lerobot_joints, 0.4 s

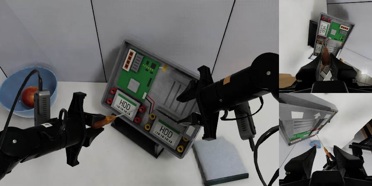R joints 20 100 -91 30 64 100, 357 -56 279, 16 58 -80, -98 -1 -21, 52. L joints -17 73 -45 -53 23 -43, 331 145 252, 61 -51 -60, 64 -13 76, 24. Camera 28 19 774, 61 5 -79, 6 -100 -2
{"right_j1.pos": 20.4, "right_j2.pos": 100.1, "right_j3.pos": -90.9, "right_j4.pos": 30.5, "right_j5.pos": 64.0, "right_j6.pos": 99.5, "right_grip.pos": 52, "left_j1.pos": -16.7, "left_j2.pos": 73.4, "left_j3.pos": -44.8, "left_j4.pos": -53.2, "left_j5.pos": 22.8, "left_j6.pos": -42.6, "left_grip.pos": 24}

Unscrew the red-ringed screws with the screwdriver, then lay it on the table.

{"right_j1.pos": 20.4, "right_j2.pos": 100.1, "right_j3.pos": -90.9, "right_j4.pos": 30.5, "right_j5.pos": 64.0, "right_j6.pos": 99.5, "right_grip.pos": 52, "left_j1.pos": -19.4, "left_j2.pos": 74.0, "left_j3.pos": -48.3, "left_j4.pos": -35.6, "left_j5.pos": 25.6, "left_j6.pos": -3.0, "left_grip.pos": 0}
